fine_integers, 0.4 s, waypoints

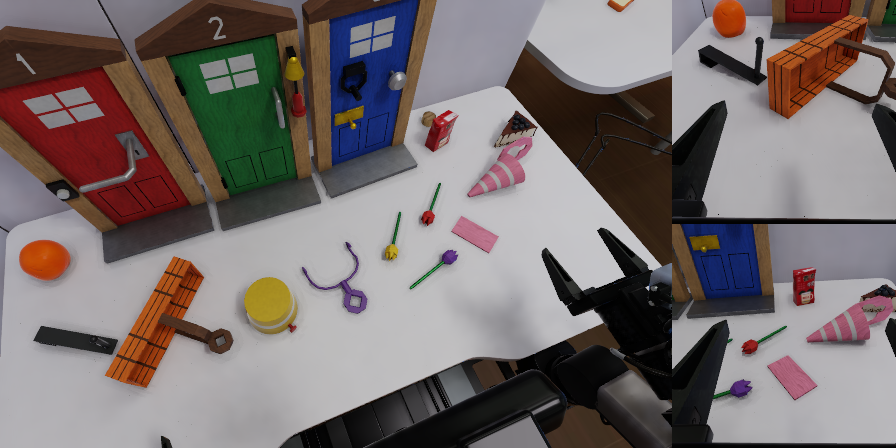R 166 -327 201, 100 0 0, 0 -100 -3, 94. L 125 337 107, 100 4 -7, 4 -100 -2, 94. Camera 66 70 677, 46 -16 -88, -34 -94 0
16589,-32740,20137,-22002,358,-22076,9360,12462,33723,10659,-22639,-326,-21184,9360

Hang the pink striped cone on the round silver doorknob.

22277,-33117,21822,-22376,743,-21675,9360,12462,33731,10659,-22636,-333,-21181,9360
